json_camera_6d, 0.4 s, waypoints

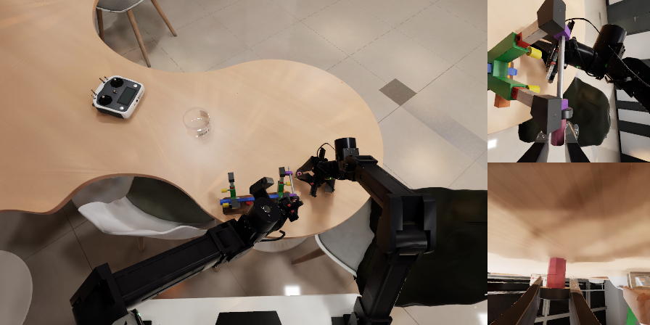R 190 39 940, -67 13 73, -33 83 -45, 25. L 136 116 740, 68 -23 69, 56 -45 -70, 14. Camera 877, -1 -48 -88
{"right": {"position": [0.190, 0.039, 0.940], "rotation": [0.663, 0.538, 0.520, -0.325, 0.833, -0.447], "gripper": 0.025}, "left": {"position": [0.136, 0.116, 0.740], "rotation": [-0.472, -0.863, 0.179, 0.556, -0.449, -0.699], "gripper": 0.014}}

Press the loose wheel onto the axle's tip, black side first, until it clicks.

{"right": {"position": [0.192, 0.029, 0.908], "rotation": [0.679, 0.534, 0.503, -0.326, 0.834, -0.446], "gripper": 0.015}, "left": {"position": [0.136, 0.116, 0.740], "rotation": [-0.472, -0.863, 0.179, 0.556, -0.449, -0.699], "gripper": 0.000}}
